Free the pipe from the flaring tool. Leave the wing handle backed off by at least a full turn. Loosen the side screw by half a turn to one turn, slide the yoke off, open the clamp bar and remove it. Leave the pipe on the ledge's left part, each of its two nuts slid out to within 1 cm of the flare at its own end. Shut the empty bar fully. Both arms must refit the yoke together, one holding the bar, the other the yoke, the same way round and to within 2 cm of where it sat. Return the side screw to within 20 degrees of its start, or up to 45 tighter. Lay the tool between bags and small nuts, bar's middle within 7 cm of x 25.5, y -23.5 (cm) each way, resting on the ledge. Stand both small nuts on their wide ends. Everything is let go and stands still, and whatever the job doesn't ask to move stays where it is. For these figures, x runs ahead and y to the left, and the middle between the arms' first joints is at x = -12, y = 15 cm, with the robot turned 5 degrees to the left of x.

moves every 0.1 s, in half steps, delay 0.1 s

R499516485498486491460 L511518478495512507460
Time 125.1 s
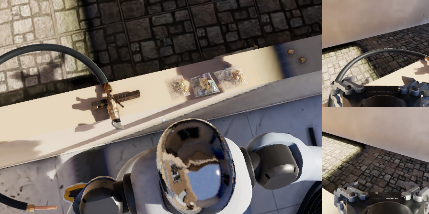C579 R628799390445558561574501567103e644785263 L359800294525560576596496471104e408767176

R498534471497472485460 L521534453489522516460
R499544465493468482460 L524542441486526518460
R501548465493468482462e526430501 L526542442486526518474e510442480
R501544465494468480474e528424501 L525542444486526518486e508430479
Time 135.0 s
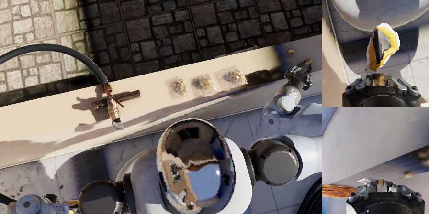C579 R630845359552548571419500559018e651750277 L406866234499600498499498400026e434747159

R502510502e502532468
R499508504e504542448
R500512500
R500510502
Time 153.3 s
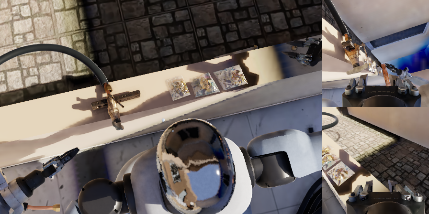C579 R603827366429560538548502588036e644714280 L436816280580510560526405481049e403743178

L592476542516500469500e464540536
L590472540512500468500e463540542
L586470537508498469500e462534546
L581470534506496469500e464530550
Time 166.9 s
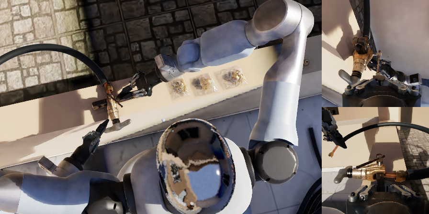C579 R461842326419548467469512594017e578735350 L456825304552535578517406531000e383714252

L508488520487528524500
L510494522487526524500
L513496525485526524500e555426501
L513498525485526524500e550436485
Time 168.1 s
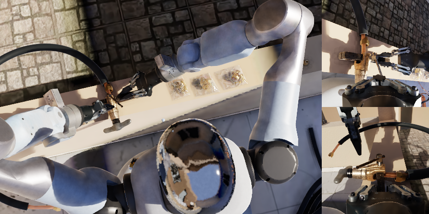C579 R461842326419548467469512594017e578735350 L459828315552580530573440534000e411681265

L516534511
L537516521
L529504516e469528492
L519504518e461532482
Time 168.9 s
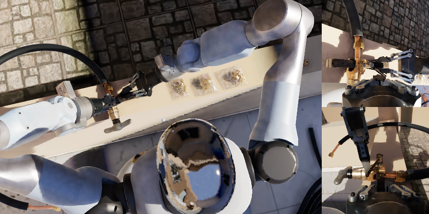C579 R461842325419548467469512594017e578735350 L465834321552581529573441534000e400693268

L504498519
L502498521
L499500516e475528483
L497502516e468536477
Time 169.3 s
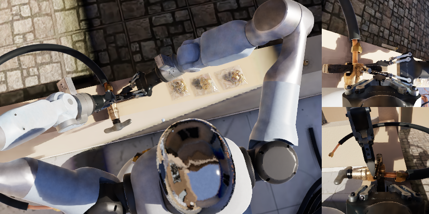C579 R461842325419548467469512594017e578735350 L466835324552581529573441533000e395697265

L500498518
L500498518
L500500512e479528484
L499500506e479526482
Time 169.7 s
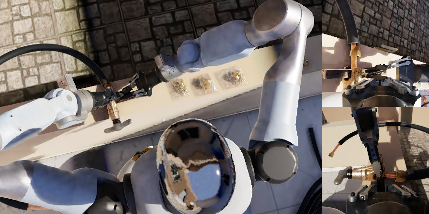C579 R461842325419548467469512594017e578735350 L465835326552581529573441533000e392702263

L501498504
hold
hold
hold
L488500520
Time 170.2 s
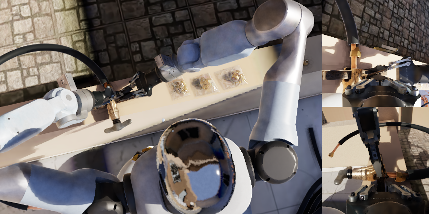C579 R461842325419548467469512594017e578735350 L466835327552580529573441533000e389704261

L477500536
L461500541e486522489
L455498534e480526476
L449496521
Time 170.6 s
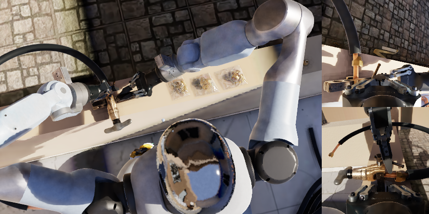C579 R461842325419548467469512594017e578735350 L461835332552580529573441533000e388706260

L445494510
L447494492
L449492480e485510440
L460492466e488508435
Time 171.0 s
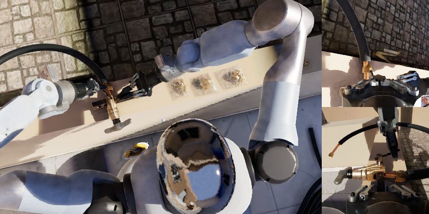C579 R461842325419548467469512594017e578735350 L451834332552580529573440533000e385709253

L469492461
L487492465
L496494477
L504486493
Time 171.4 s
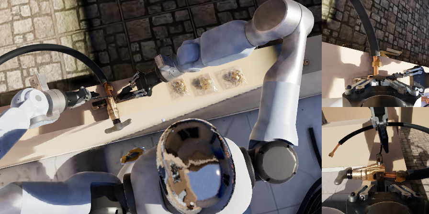C579 R461842325419548467469512594017e578735350 L446832326551581529573441534000e385709243

L506478503e517470507
L507464507e525454509
L505456505
L504472480
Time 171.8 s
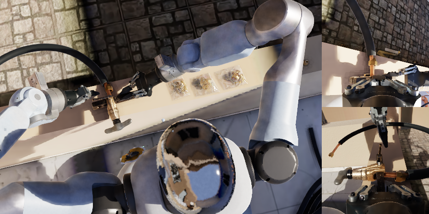C579 R461842325419548467469512594017e578735350 L447827326552580529573440534000e387704242

L500492459
L502502447500500500500e520472471
L502500449e525466476
L500502449502498502500
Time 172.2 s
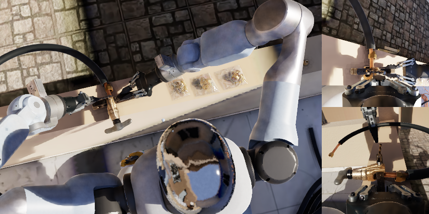C579 R461842325419548467469512594017e578735350 L447825319552580530573440533000e390699237

L500502457
L503500464
L500500482e514480503
L501500484e515480507
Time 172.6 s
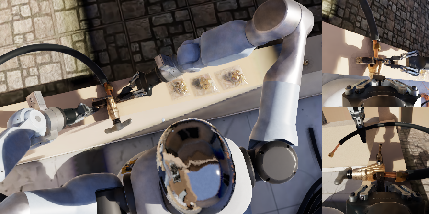C579 R461842325419548467469512594017e578735350 L447825312551580531573441533000e393695233

L500502482
L502502480
L499500485
L499500485
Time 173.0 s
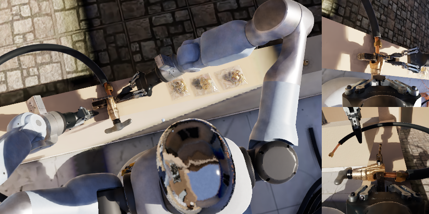C579 R461842325419548467469512594017e578735350 L447826309551580531573441533000e396692233

L500500488e511484504
L500500488e513484507
L500502488
L502502492
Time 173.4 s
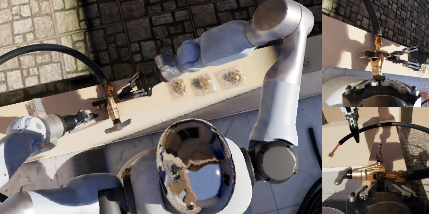C579 R461842325419548467469512594017e578735350 L446826307551580531574441533000e397690233

hold
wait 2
L507510504500500502540
L517522509499500506540
L526526511497502506540
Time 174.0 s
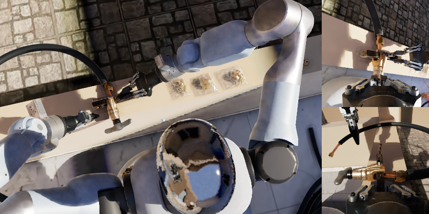C579 R461842325419548467469512594017e578735350 L447827307549581531575442534016e397691234

L528526512497502506532
L526528513496502511520
L528532512493504517511
L532534512489506524500
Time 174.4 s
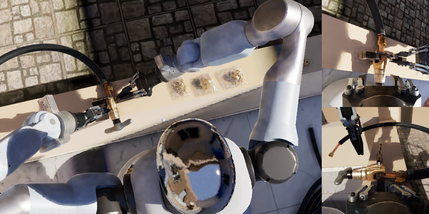C579 R461842325419548467469512594017e578735350 L450833309542586528579450535056e393695242

L531534510489506526500e489528586
L527520505493508517500e488530553
L524518505493506513500
L515522507495504517500
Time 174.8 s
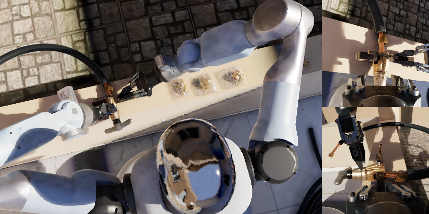C579 R461842325419548467469512594017e578735350 L454839311529593521587465535058e391700255

L513522505494504519500e505522568
L512516500496504511500e489534537
L514512503496502507500
L506512503496502509500
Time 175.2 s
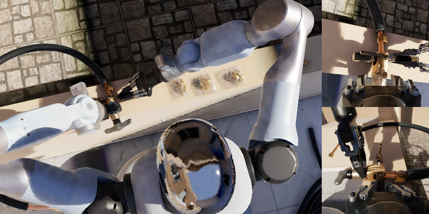C579 R461842325419548467469512594017e578735350 L456842312519597518591476534058e392703266

L506512503496502509500e486542522
L504512503496500509500e478552516
L507512505496500507500
L507510505496502507500
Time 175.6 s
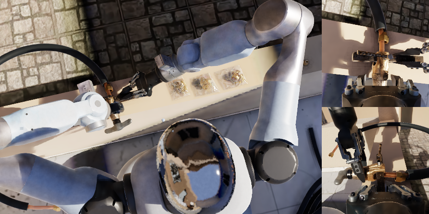C579 R461842325419548467469512594017e578735350 L456845312511598515593484534058e390709271

L504506503e495522513
L504502501
hold
hold
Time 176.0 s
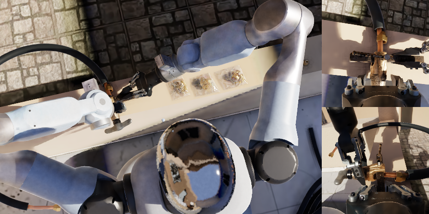C579 R461842325419548467469512594017e578735350 L457846313509599513593487533058e390713274

hold
L500500502500500500460
L500500502500500500460
L498500502500500500460
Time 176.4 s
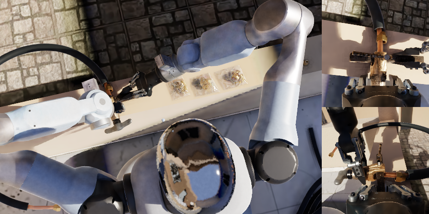C579 R461842325419548467469512594017e578735350 L457846313509599513593487534042e390713274

L500500500500500500465
L500500500500500500465
L500500500500500500465
L496498499498500500490
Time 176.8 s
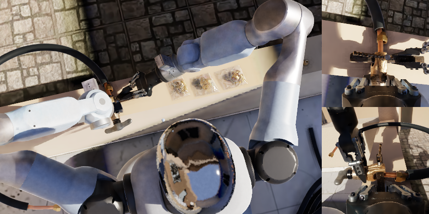C579 R461842325419548467469512594017e578735350 L457846313509599513593487533036e389714273

L492496498494498497490
L485494495493498496490e467538459
L480492496493498496490
L471492494
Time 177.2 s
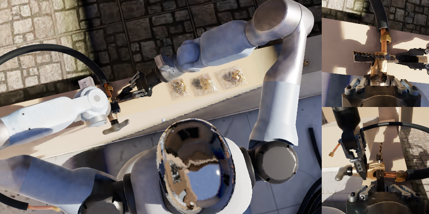C579 R461842325419548467469512594017e578735350 L454845312510599509593487534036e385717268

L461492492
L455490489e472530423
L456490487e473536419
L474492495
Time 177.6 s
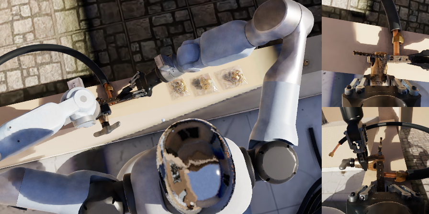C579 R461842325419548467469512594017e578735350 L446844309511599507593487535036e381722256

L478492496
L474492495
L473494495
L486494499
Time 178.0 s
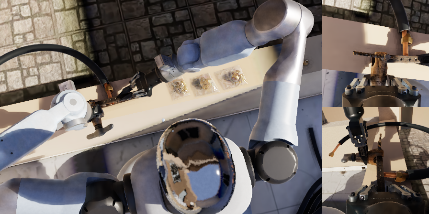C579 R461842325419548467469512594017e578735350 L441843307511599507593487535036e378727246

L488494500
L486494499
L484496499
L485496501
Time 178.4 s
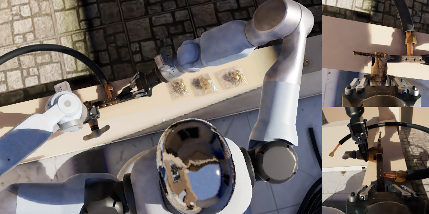C579 R461842325419548466469512594017e578735350 L439843306511599507593487535036e377729241

L488496500
L488496500
L490496500
L494496501
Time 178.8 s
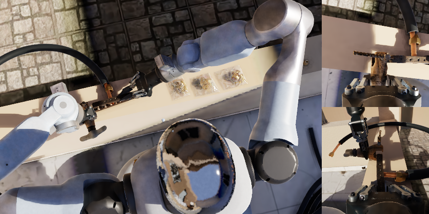C579 R461842325419548467469512594017e578735350 L436842306511599507593487535036e377732237

L497496504
L500496502
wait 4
Le504472511
Le509446524
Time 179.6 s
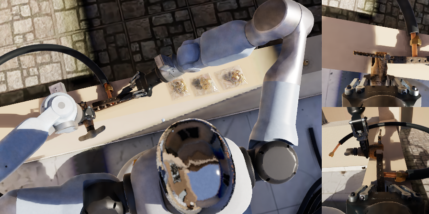C579 R461842325419548467469512594017e578735350 L436842306511599508593487535036e377732236

Le514432531
Le518430532
L496500499e524424535
L494500501e529420538
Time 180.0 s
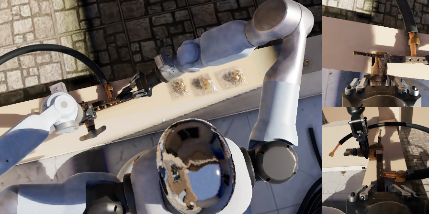C579 R461842325419548467469512594017e578735350 L436842306511599508593487535036e379722241

L492500500e533418541
L492500500
L492500500
hold
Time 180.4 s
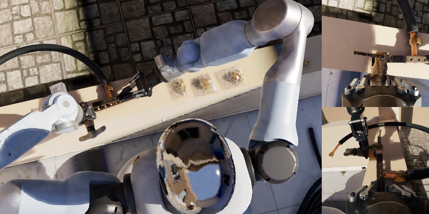C579 R461842325419548467469512594017e578735350 L436842305511599507593487535036e382713245

hold
hold
hold
hold
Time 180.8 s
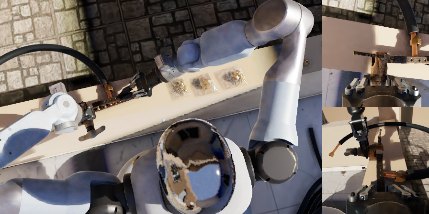C579 R461842325419548467469512594017e578735350 L435842306511599508593487535036e383711246

hold
hold
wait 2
R502496500498500510490 L480494500504500499490
R502494502494502519490 L459488500506500499490
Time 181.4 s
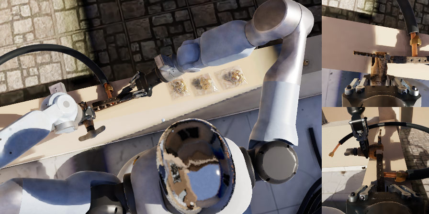C579 R461842325418547466468512594017e578736350 L435842306511599508593487534036e384711245

R504494503492504521490 L451486503507498497490
R504494501492504521490 L448484504507498495490
R504494491495500513490e540546494 L446484504507496497490
R506498479e540532492 L444484503507496497490e524456472
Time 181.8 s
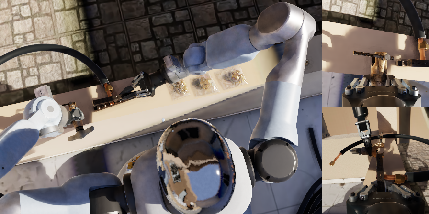C579 R462841326412534466469512594017e583743350 L425839306513598512593483534036e384711233

R505494473 L447486502507500497490e529444485
R507494467 L439486498504500499490
R509496467 L444486497504498499490
R510498467e526514493 L443486501506498499490e528458493
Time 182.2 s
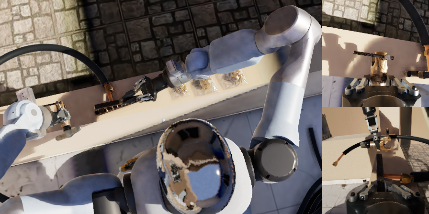C579 R463841321412533466469512594017e588747349 L416836306516597517592479533036e389703228

R505500476505500493490e520500494 L445486501507498497490e529452506
R499502485511500488490 L445488497
R496498491508496491490 L460494496502498500490
R498498491505496493490 L471494500e519470518
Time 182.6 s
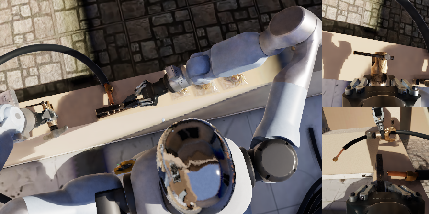C579 R464842318414539468469509595017e590746348 L406834306517596520591477533036e393697228

R499502496508498491490 L476494499504498499490e525462529
R499500496507498493490 L470496496
R501500496505500495490 L477498493
R501502494503500494490 L484498499500500498490e515478527
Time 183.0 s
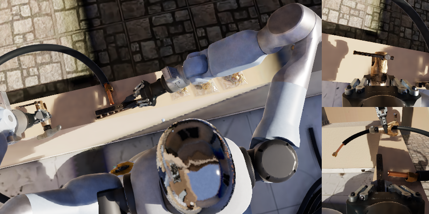C579 R464842318416545469469507595017e588742349 L401833306518596523591475533036e396692231

R501502494503498494490 L487496502e520472534
R500504498508498489490 L487502495
R498508500513498484490 L494502497
R496506499516498483490 Le515482527
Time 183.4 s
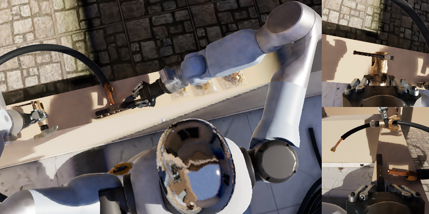C579 R464844318419552472469504595017e586739349 L399832306519596523591474533036e399688235

R496506501516498483490 Le518478534
R498500500508498489490 L499502496
hold
hold
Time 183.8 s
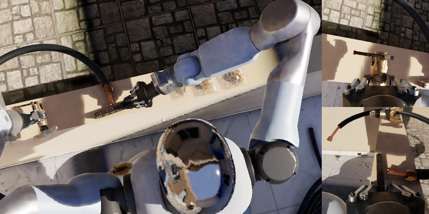C579 R463845318425561475469500595017e582733349 L399832306518596523591475533036e400686238

hold
hold
hold
hold
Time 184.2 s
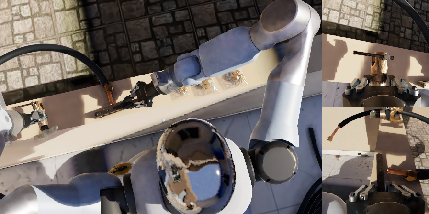C579 R463845318425561475469500595017e582733349 L399832306518596523591475533036e400686238

hold
hold
R500500498500500500514
R500500498500500500514
R500500500500500500512
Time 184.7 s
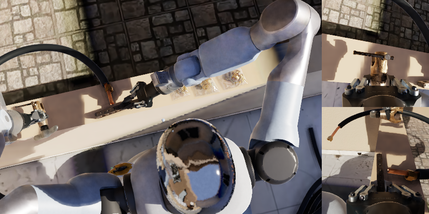C579 R463845318425561475468500595021e582733349 L399832306518596523591475533036e401686239

hold
hold
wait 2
R498508500
R496514499500500502500
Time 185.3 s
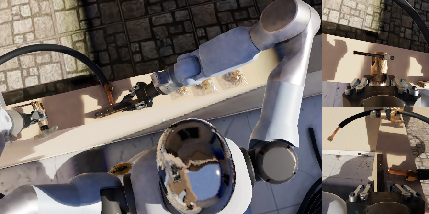C579 R463845318425561475468500595029e581733350 L399832306518596523591475533036e401686239

R494518497
R496520497
R496518497500500502500
R496518497
